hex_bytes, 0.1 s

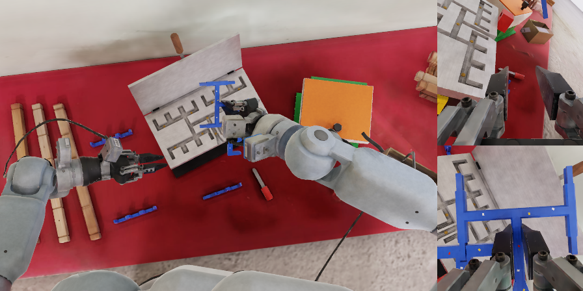R 12 1112 323, -53 67 52, 1 -61 79, 10. L -139 1205 206, 93 33 18, 35 -57 -74, 27. Camera 1431, 0 98 20, 100 0 0

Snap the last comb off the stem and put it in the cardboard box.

800800800800800800FFF92084088B7A88A2732B9D
